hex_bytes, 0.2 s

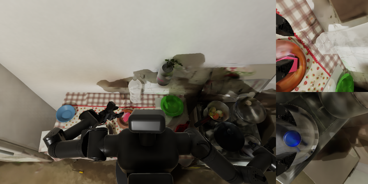R 869 1285 245, 39 84 38, 70 0 -72, 60. L -161 1279 534, 50 69 52, 72 0 -69, 55. Camera 1399, -1 87 49, 100 1 0

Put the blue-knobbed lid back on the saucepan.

7FF7FC8378008008007758008008008008008007A4
